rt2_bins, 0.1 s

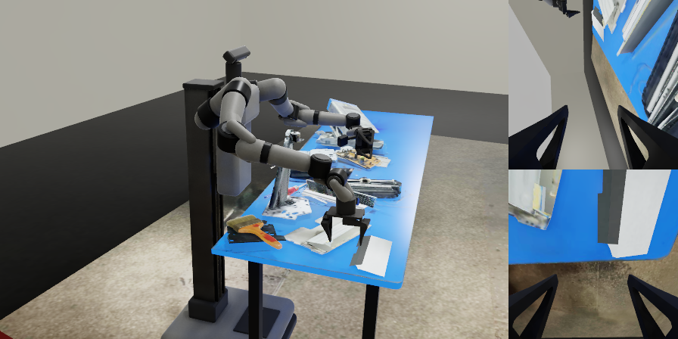R 545 -410 97, 5 -1 -100, 100 -2 5, 88. L 522 226 180, 44 -86 -25, -4 26 -96, 63. Base. Camera 757 -1820 830, -31 89 -34, 94 33 0

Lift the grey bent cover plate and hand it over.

0 128 128 128 128 128 128 0 128 128 128 128 128 128 78 132 128 128
